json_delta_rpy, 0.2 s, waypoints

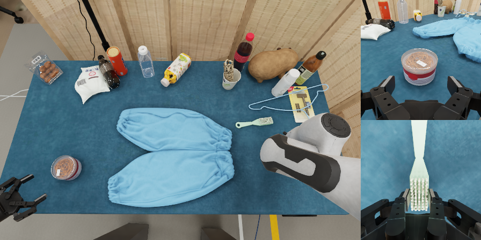R 422 -382 61, -2 1 -100, -78 62 2, 29. L 260 484 79, 67 -61 -42, -67 -74 0, 85. Camera 244 -24 837, 37 2 -93, 5 -100 0

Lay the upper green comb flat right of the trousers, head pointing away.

{"right": {"position": {"x": -9.3, "y": -2.3, "z": 2.8}, "rotation": {"roll": -0.3, "pitch": -0.6, "yaw": -24.5}, "grip": 0.00}, "left": {"position": {"x": -0.1, "y": 0.0, "z": -0.1}, "rotation": {"roll": -0.1, "pitch": 0.0, "yaw": -0.1}}}
